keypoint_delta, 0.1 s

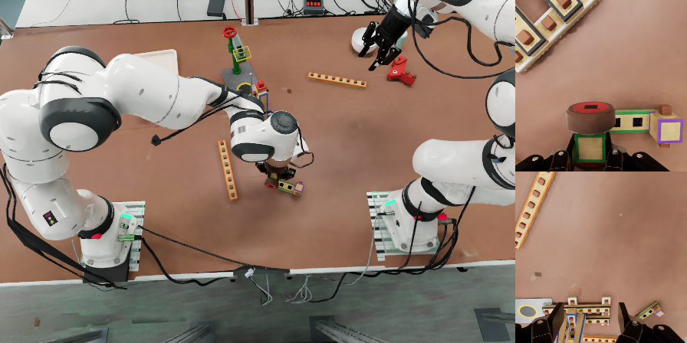R 350 728 699, -32 93 -16, 35 -4 -94, 63. L 51 956 385, -1 100 0, 94 1 -34, 32. Camera 1030, -1 92 39, 100 1 0

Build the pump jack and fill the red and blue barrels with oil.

R500499499502500497499500505 L499501500471500511531501489
